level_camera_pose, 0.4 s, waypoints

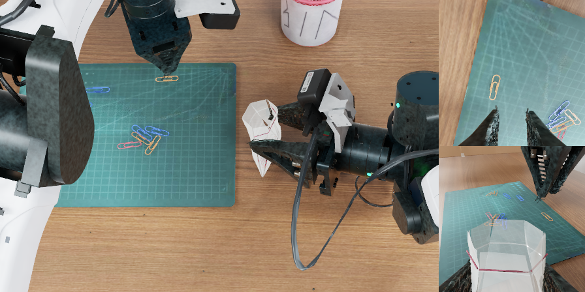R 37 645 390, -92 19 35, 36 2 93, 48. L -87 646 502, 9 100 -4, 29 -6 -96, 22. Camera 715, -3 87 50, 100 3 0
R509661347408519535536502593048 L478662375509600496529494404022

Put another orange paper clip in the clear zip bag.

R509661347408519535536502593043 L475675379499600496503496400022
